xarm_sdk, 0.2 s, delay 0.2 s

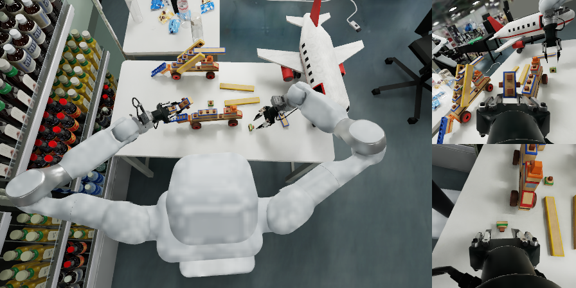R 460 -253 53, -6 49 -87, 99 13 0, 48. L 514 109 193, 53 -69 -50, -85 -43 -32, 31. Camera -27 -25 1216, 32 -1 -95, -6 -100 -1
right.set_servo_cartesian([460.5, -252.6, 53.4, 179.9, -29.9, 97.3])
right.set_gripper_position(451)
left.set_servo_cartesian([513.6, 108.7, 192.8, -147.2, -53.9, -90.6])
left.set_gripper_position(295)

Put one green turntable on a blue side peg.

right.set_servo_cartesian([459.6, -242.2, 35.9, 179.9, -29.9, 97.2])
right.set_gripper_position(454)
left.set_servo_cartesian([513.6, 108.7, 192.7, -147.1, -53.9, -90.7])
left.set_gripper_position(0)
